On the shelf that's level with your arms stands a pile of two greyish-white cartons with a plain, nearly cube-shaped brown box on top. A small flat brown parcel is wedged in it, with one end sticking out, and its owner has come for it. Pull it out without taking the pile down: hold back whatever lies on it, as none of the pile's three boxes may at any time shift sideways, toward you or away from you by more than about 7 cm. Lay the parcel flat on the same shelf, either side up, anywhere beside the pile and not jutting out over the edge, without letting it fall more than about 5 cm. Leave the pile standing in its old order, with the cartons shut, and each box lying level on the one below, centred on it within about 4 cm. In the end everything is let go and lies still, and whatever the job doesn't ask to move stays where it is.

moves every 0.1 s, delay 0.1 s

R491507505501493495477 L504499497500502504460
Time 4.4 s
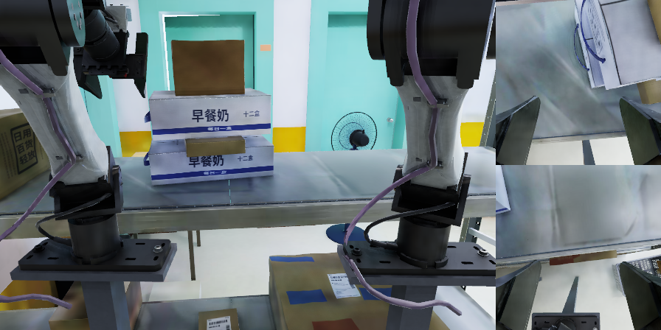C518 R574496400500556583600504497087 L435516424499556583600500501087

R482515511501487491477 L508498493500504508460
R475520515503482487486 L512497491500507511470
R477515516507482483500 L512496488499507514493
R480510517511484481500 L511498487498506515500
R480508519513484480500 L510499488498506516500
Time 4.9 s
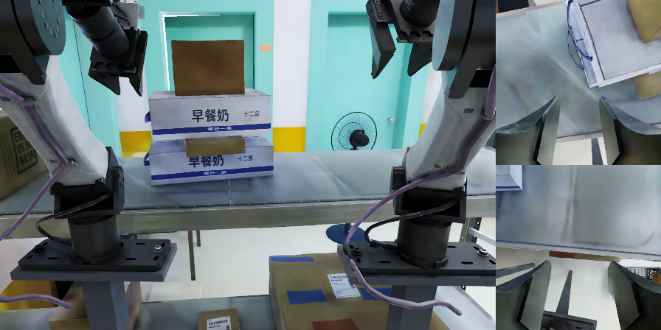C518 R563507403485560579598497521064 L440515423502555583599508492043

R479509520514485481500 L508498489499505517500
R479508521515486481500 L507497490499505517500
R478507521516487482500 L508497491499505518500
R477506521518487482500 L508497492499505518500
R476505520519487483500 L508495493500505518500
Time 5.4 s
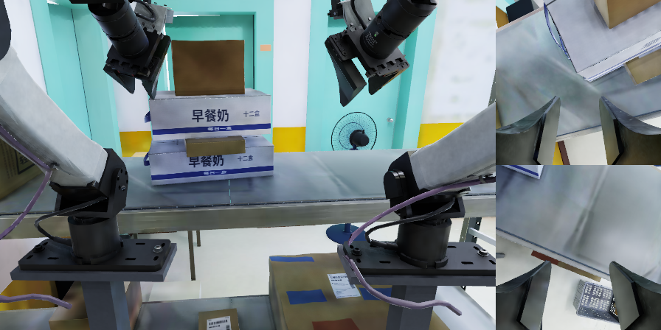C518 R550518407474559577585475547064 L449515420503557582594526479043

R474504519520488483500 L508493495501504519500
R484495517518493489500 L501493497501501514500
R483494517519494490500 L502492499501501514500
R479496517519493490500 L503491500502502515500
R480496513516493491500 L505490500502502513500
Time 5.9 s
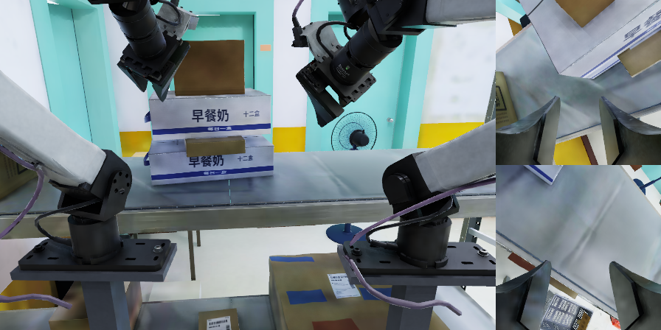C518 R539526410469554578567455559064 L455515418501557582586541470043

R477498513517493491500 L506489501502503514500
R474498515519494490500 L507488502502503515500
R476500512516494491500 L506488503502502513500
R474500512517494491500 L508489504502503514500
R472497513520495492500 L509489504502503516500
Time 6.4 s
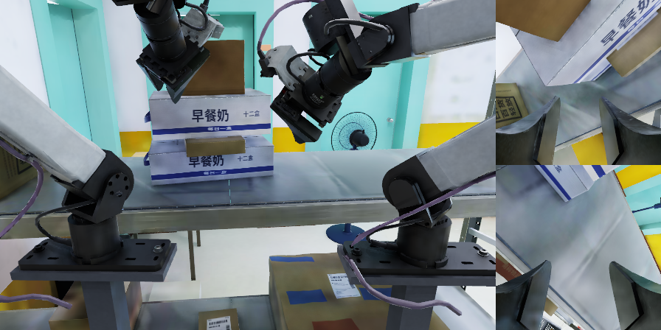C518 R528533411463550578549439562064 L461515419500558581576553462043

R473494511518495494500 L508489503503503514500
R470495510519495494500 L509488504503504515500
R468494511521496493500 L509488506503503516500
R471493508519496495500 L510488506503503515500
R469493509520497495500 L512490507503504516500
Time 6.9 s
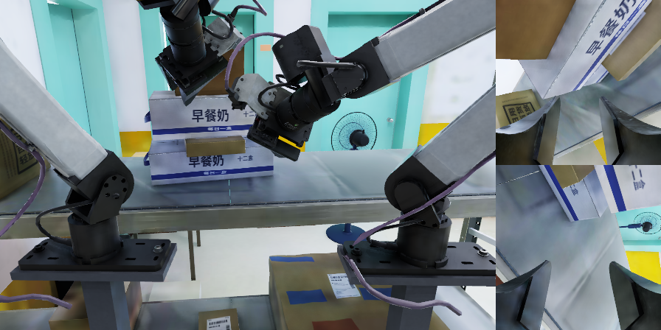C518 R516540412460545580530424558064 L469516420497559581562564455043

R467490510522498496500 L511490508503504517500
R470490508520498496500 L510489508503503515500
R469491507521499495500 L512489510503504516500
R468487508523500496500 L514489511504504518500
R471487507520500498500 L512489510504504516500
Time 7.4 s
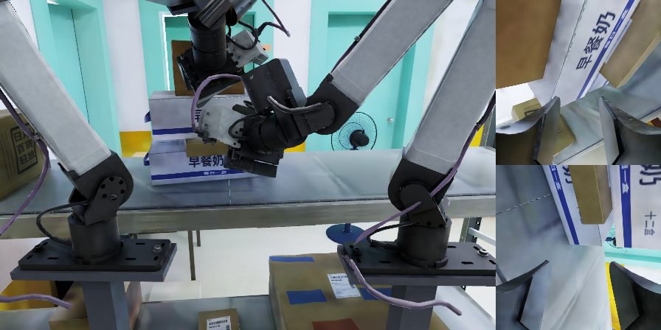C518 R503546413459537583513412546064 L475517423493559581545574450043

R473483508520501498500 L511490510504504516500
R473475510521503501500 L509488511504503514500
R472478509520503501500 L510487512504503513500
R476478508516503502500 L509488511504502511500
R481476508515503503500 L507489510504501510500
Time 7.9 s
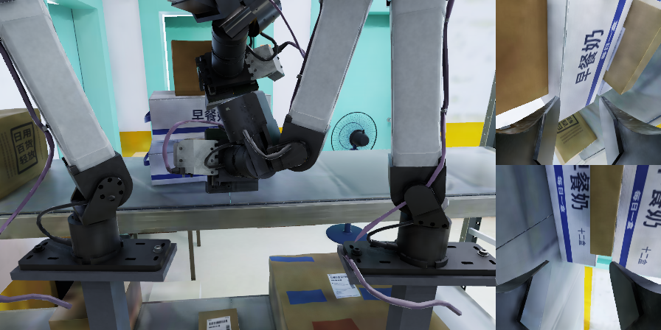C518 R494550415460528587498405530064 L480519425488558580527580446043

R483476508514504503500 L506488510505501510500
R484481507512504502500 L506488509505501509500
R486484505511504501500 L505489509504501508500
R488485505510503501500 L505488509504501507500
R488486505509503501500 L505488509504501507500
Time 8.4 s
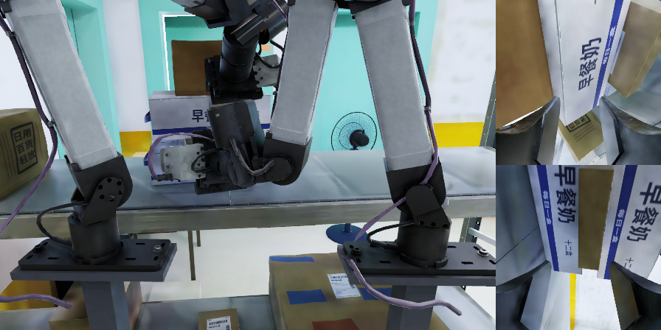C518 R489548417461519590496402518064 L482520427485557581517582445043

R488488504509503500500 L505489509504501507500
R490487503507503502500 L504489507504500506500
R493488502506503503500 L503488506504500504500
R496488501504502503500 L503487505505499502500
R496490501503502504500 L502487504505499502500
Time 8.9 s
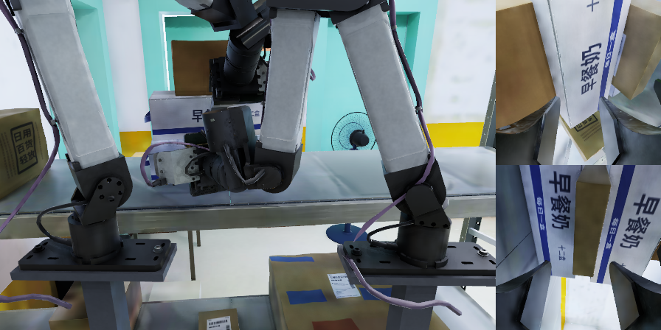C518 R486547418462514592493401512064 L483520428483557581511582445043

R496491501503502503500 L502488504505499501500
R496491501503502503500 L502488504504499501500
R497493500502502503500 L501490504503499501500
R498496500 L501494503
hold
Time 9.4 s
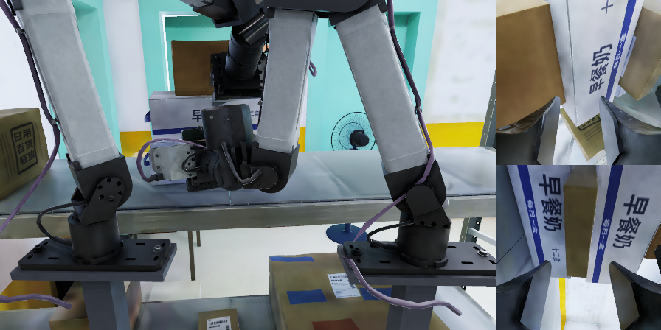C518 R485545418463511592495401510064 L484517429482554583511584448043

hold
hold
hold
hold
R496503513501498500500 L498505508
R494505523 L497508515500499500500
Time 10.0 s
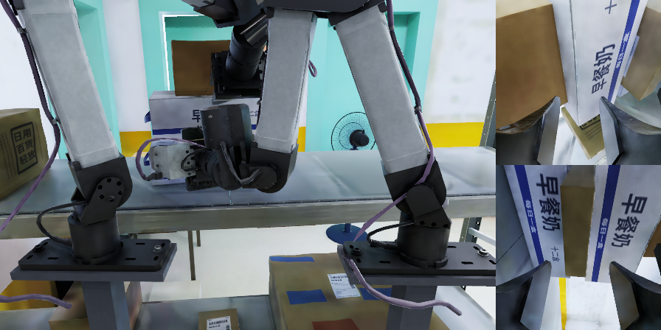C518 R485544418464510593496401510064 L484517430481553583510585448043

R492505526502496500500 L497510518
R493502527502496501500 L496514517
R491498522502495502500 L497515514
R489497519502495502500 L498516511
R491497516502495502500 L498518508497501499500
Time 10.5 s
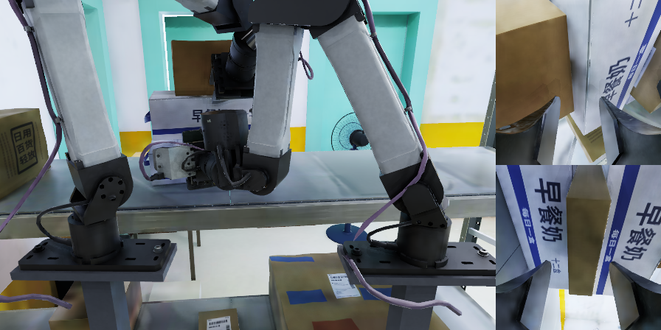C518 R484547427465509593496400508064 L483517436480550584511586451043

R493498512501496501500 L499520505496501499500
R495499509501496500500 L499522503496501499500
R495499508500496500500 L499523501496501500500
R496500509500497500500 L498524500496501500500
R497500509 L498524500496501499500
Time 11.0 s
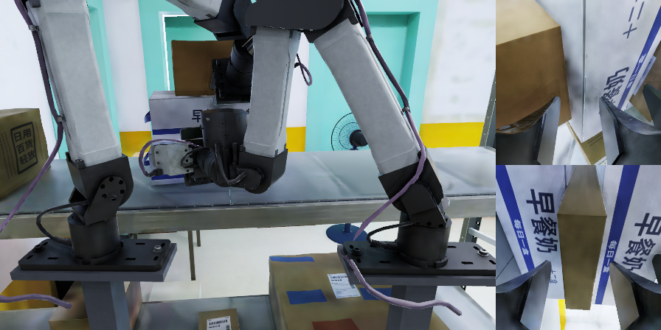C518 R482546430464507593497400507064 L483520438479550584511586451043

R497501508 L498520500497501499500
R497502506500497499500 L498517500497501499500
R498503504499497499500 L498514500497501499500
R498503504499497499500 L497514500496501499500
R498502504499497499500 L497514499496501500500
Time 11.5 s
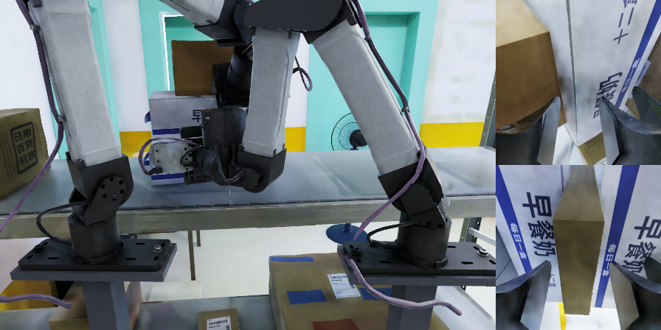C518 R482546431464507593498400506064 L483522438480550584511586451043

R498502504500497499500 L497512499496501500500
R499502503 L499508499
R499502501 L499507499
L499507499
L499506499
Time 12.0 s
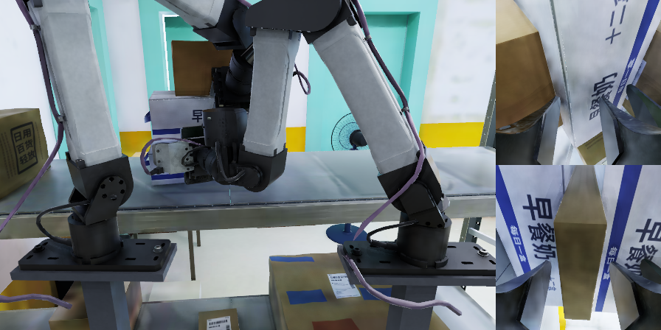C518 R481546432462507592498400507064 L483523438480551583511586450043

L499506499
L499506499
L499506499
L499506499
L499506499
L499506499
L499506499
R501500500500501500460 L499506499
R501500500500501500460 L499506499
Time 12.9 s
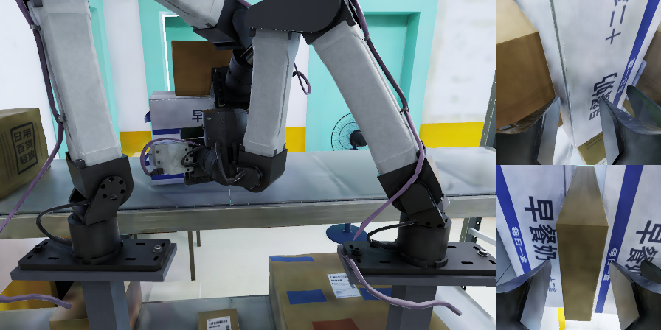C518 R481546432461507592497400506057 L483523438480551584511586450043

R501500500500501500460 L499506499
R501500500499500500471 L499506499
R500499500500500500472 L499505499
R500499500500500500473 L499505498
R500499500500500500473 L499505498
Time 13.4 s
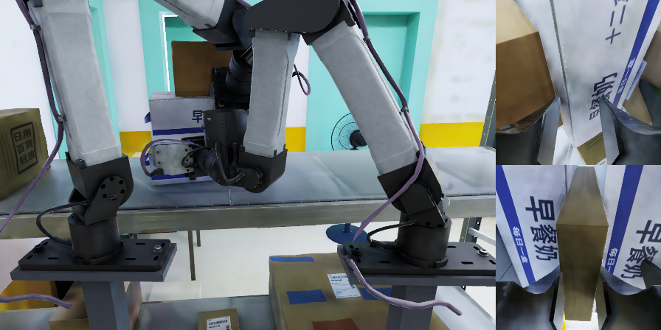C518 R481546432461507592497400507027 L483524438480551583511586450043

L499504498
L499504498
R502499491 L499503498
R504499482 L499503498
R507498472 L499503498
R511497464499501499490 L499503498
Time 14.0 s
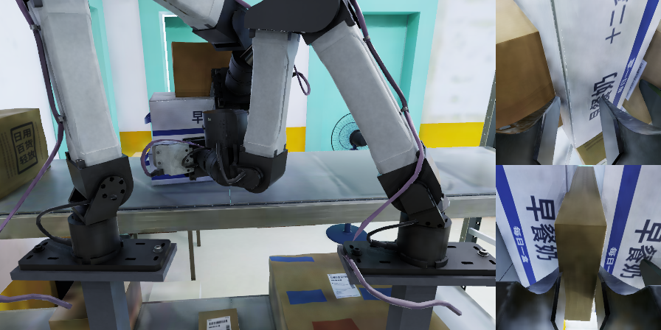C518 R482547432461507592498400507026 L483524438480552583511586449043

R511496460 L499503498
R510493460 L499504498
R510495463499501499490 L499504498
R510495464499500499490 L499504499
R511494464 L499504499
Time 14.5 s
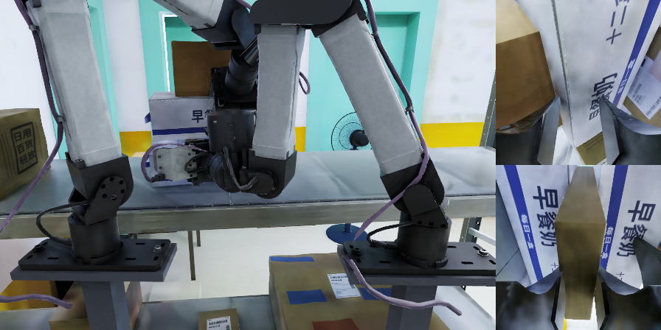C518 R484546422460508592497400508026 L483524438481552583511586450043

R511494464499499499490 L499504499
R511493465499498499490 L499504499
R511493465 L499504499
R512493466499498498490 L500504499
R512494466499498498490 L500504499
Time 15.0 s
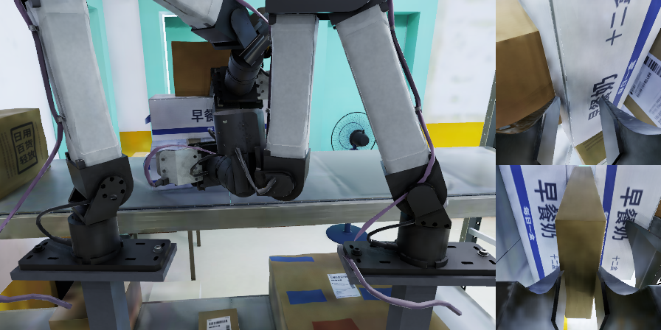C518 R488545413458509590497400509025 L483524438481552583511586450043

R515495463499496498490 L500505499
R516496461499495498490 L500505499
R513497469500497498490 L500505499
R512496473500497498490 L501505499
R512496477500497498490 L501505498
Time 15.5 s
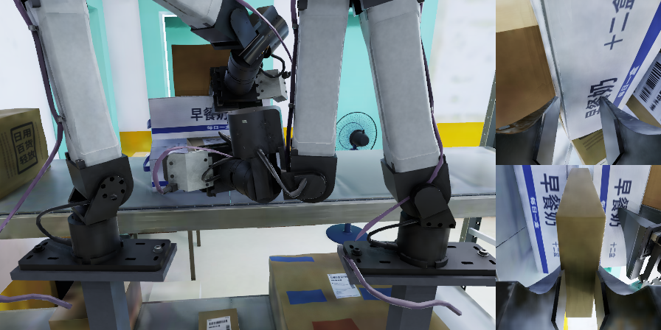C518 R492544402453510588497401510025 L482524438480552583512586450043

R514495477500496498490 L501504498
R511495483500498498490 L502502498
R509496486501499498490 L502501499
R509496487501499498490
R510496487 L501499499
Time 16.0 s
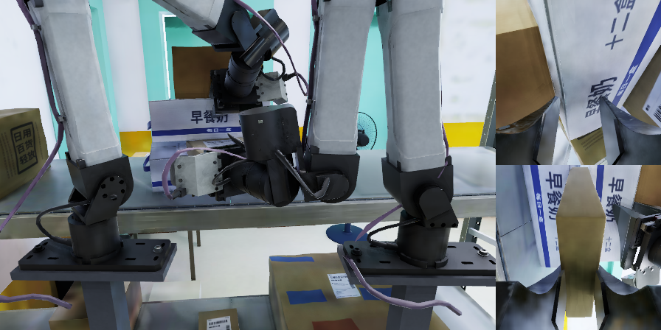C518 R495543396449511585496401511025 L482525438480552583512585449043

R510495487501498498490 L501499499
R509495488 L501498499
R509495489501499498490 L501498499
R509495490 L501497500
R508495492 L501497500
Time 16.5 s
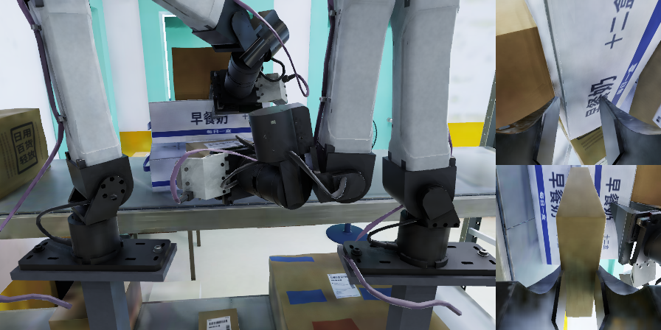C518 R497543392446512583496401512025 L482525438480553582511585448043

R506496495 L500497501
R506496497 L500496501
R505496497 L500496501
R505496497 L500496501
R505496497 L500497501
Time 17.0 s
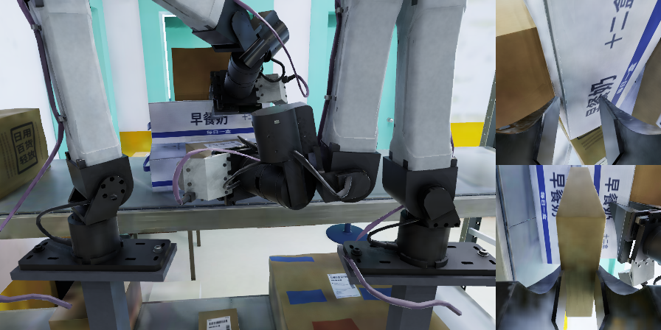C518 R497543391446512583495401512025 L482526438480554582511584447043

R505496498 L500497501
R505497500 L500497501
R504497501 L500497501
R503497502 L500497501
R502497502 L500497501
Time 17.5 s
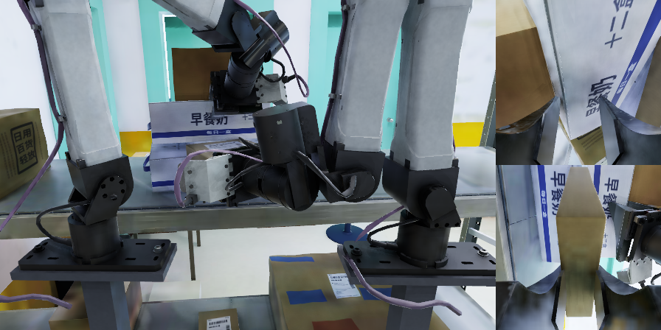C518 R498542390445513583494401511025 L482526438480554582511584447043

R502497502 L500497501
R502497502 L500497501
R502497502 L500497501
R498499500498499503490 L499496501
R495501499498497503490 L499496501
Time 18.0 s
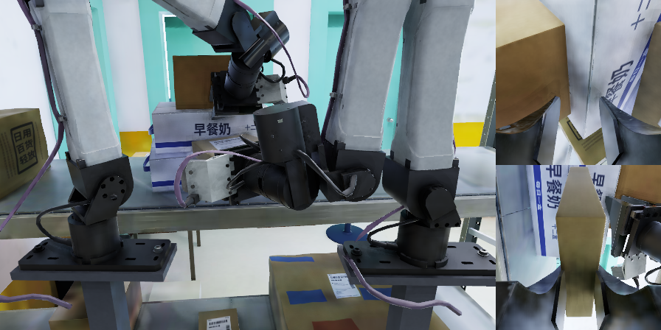C518 R499541391449512585491401508025 L482526438481554582511584447043

R495502498497497503490 L499496501
R495504498498496502490 L499496501
R495504498498497502490 L499496501
R495503498498497502490 L499496501
R496504499498497501490 L500496501
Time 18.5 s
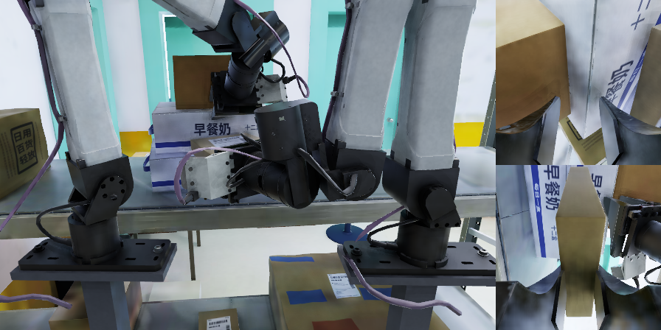C518 R499541391448511585493401509025 L482526438481554582511584447043

R497504499 L500496501
R499503500 L500497501
R501502501 L499496501
R502502501 L500497501
R502502501 L500497501
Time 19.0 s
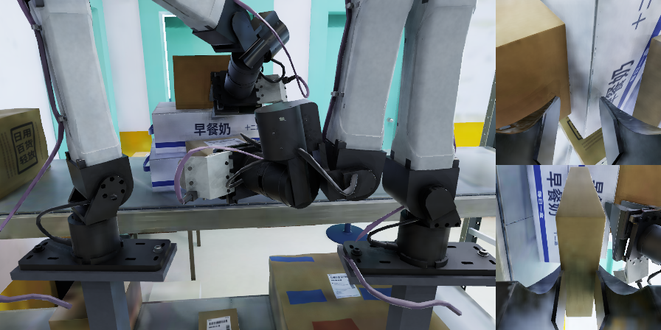C518 R498541390445512583495401510025 L482526438480554582511584447043

R502501501 L500497500
L500498501
L501498500
R504492497501501499490 L502497493
R506483494502501500490 L504496486
R521480494501503499490 L504495483
R535481496499506497490 L502495482
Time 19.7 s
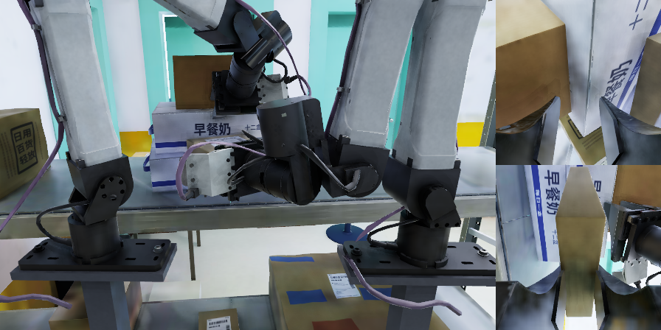C518 R499539390445511583496401510025 L484526436480553582510585448043

R547489499498508492490 L498494483
R539499501499508490490 L497494486
R541507502499509485490 L497493487
R544509503499510483490 L498492486
R551501503498511485490 L499491485
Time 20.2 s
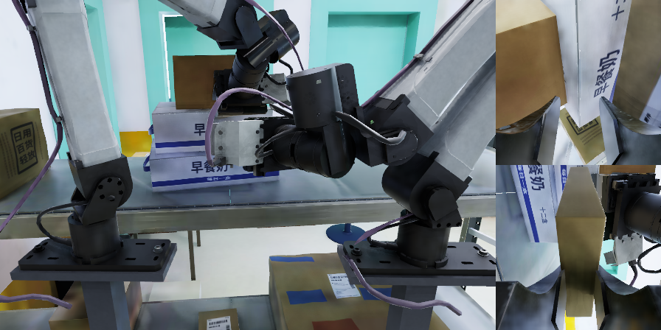C518 R511532390449513585499401515025 L485525432480553582510585448043

R542496503499510490490 L499491488
R542492506500511490490 L498490488
R546491508500513490490 L498489488
R552487510499515491490 L499488486
R544484509500513494490 L498489488
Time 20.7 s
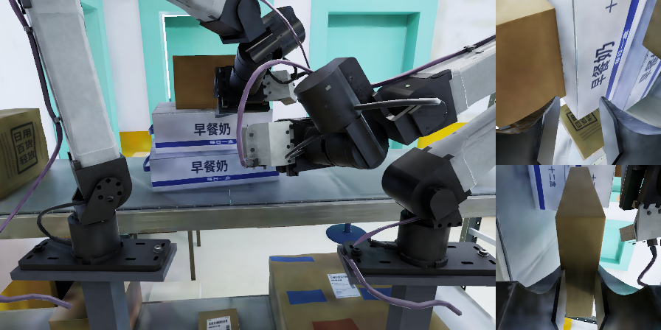C518 R525533391458523588493403522025 L486523428481553582510585448043

R547485514501515494490 L497489489
R550486519501516494490 L496489489
R553484522500517495490 L497487488
R538484515500510495490 L497489490
R529489517500507492490 L496489491
